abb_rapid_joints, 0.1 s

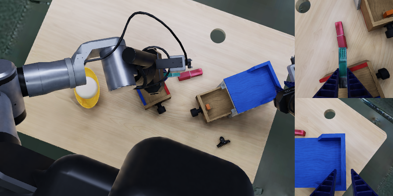R joints -41 -69 56 -94 -75 33 -99, 441 -247 167, 44 38 -81, 66 -75 0, 27. L joints -37 41 -55 -94 45 49 100, 374 63 94, 27 -42 -87, -90 -44 -7, 16. Camera 118 24 1226, 15 6 -99, 35 -94 0
T_ROB_R: MoveAbsJ [-40.7,-68.7,56.2,-94.0,-75.2,32.9,-99.4], vmax, fine, tool0;
T_ROB_R: g_MoveTo 27.3;
T_ROB_L: MoveAbsJ [-36.7,40.8,-55.1,-93.8,45.1,49.4,99.7], vmax, fine, tool0;
T_ROB_L: g_MoveTo 15.5;

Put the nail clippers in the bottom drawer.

T_ROB_R: g_MoveTo 28.3;
T_ROB_L: MoveAbsJ [-38.0,38.0,-56.5,-93.2,43.1,50.2,100.0], vmax, fine, tool0;
T_ROB_L: g_MoveTo 0.6;
